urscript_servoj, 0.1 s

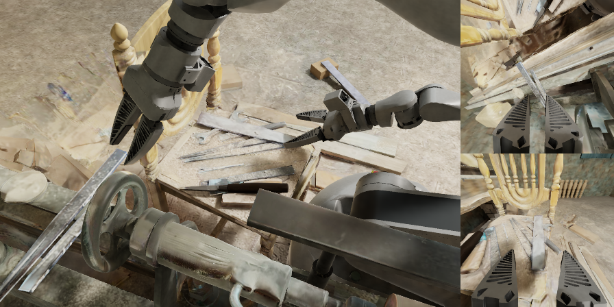R joints -92 -3 0 -129 5 -32 -5, 428 -243 63, 82 -3 -57, -4 -100 0, 119. L joints -91 15 152 -93 -34 20 -53, 659 249 423, 42 33 -85, -83 52 -21, 41. Camera 316 634 981, 22 -60 -77, -94 -34 0
servoj([-1.6074, -0.0471, -0.0041, -2.2578, 0.0817, -0.5586, -0.0797]) # right
rq_move(2) # right
servoj([-1.5896, 0.2647, 2.6471, -1.6164, -0.5882, 0.3497, -0.9226]) # left
rq_move(168) # left

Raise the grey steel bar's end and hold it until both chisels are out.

servoj([-1.6063, -0.0472, -0.0041, -2.2573, 0.0817, -0.5594, -0.0797]) # right
rq_move(165) # left
